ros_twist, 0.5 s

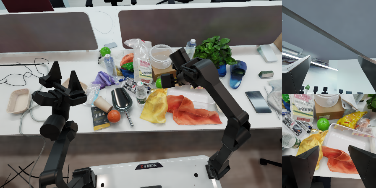R 368 -160 285, 54 -3 -84, 3 -100 6, 54. L 287 272 503, 51 -32 80, -64 -77 10, 85. Camera -80 45 876, 55 -3 -83, -8 -100 -2

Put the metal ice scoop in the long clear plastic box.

right_twist: {linear: {x: -0.003, y: 0.002, z: 0.004}, angular: {x: -0.01, y: 0.01, z: 0.00}}
right_gripper: {position: 0.043}
left_twist: {linear: {x: -0.001, y: 0.005, z: 0.003}, angular: {x: 0.00, y: -0.01, z: 0.01}}
left_gripper: {position: 0.085}
